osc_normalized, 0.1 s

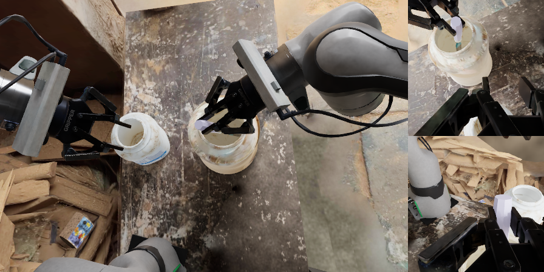R 357 202 283, -57 72 -40, 77 63 3, 22. L 288 352 336, 3 -64 -76, -98 12 -14, 43. Camera 206 91 861, 21 18 -96, 23 -96 -13

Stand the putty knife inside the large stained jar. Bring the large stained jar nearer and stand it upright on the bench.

[0.007, -0.008, -0.038, 0.004, 0.010, -0.003, 0.99, 0.000, 0.000, 0.000, 0.000, 0.000, 0.000, 0.04]
